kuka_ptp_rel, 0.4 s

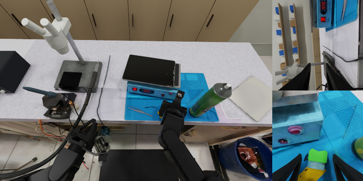R joints 10 1 28 -98 4 -51 42, 450 -156 39, 68 -30 -67, -39 -92 1, 60. L joints -13 -53 -60 111 -69 24 -41, 341 184 127, 92 -34 -18, -17 7 -98, 29. Torso joints 20. Base. Camera 218 24 587, 50 0 -86, 0 -100 0

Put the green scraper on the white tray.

R: PTP_REL {A1 -0.47, A2 -0.21, A3 -0.06, A4 0.28, A5 0.00, A6 0.01, A7 -0.02}
R: GRIP(60.3)
L: PTP_REL {A1 -0.24, A2 0.09, A3 0.20, A4 0.24, A5 -0.18, A6 -0.07, A7 0.00}
L: GRIP(29.4)
